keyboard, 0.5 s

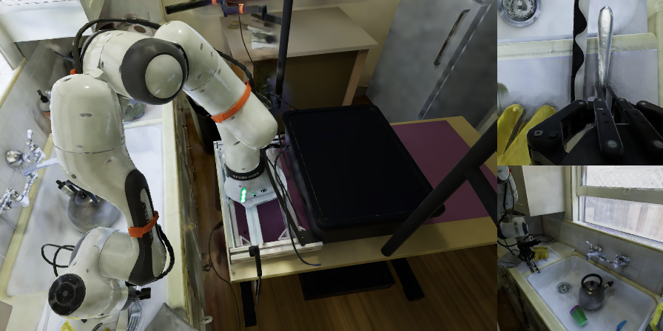R -324 867 246, 1 97 26, 99 -4 12, 9. Camera 1058, 0 76 65, 100 0 0

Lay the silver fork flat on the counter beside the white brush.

> z12
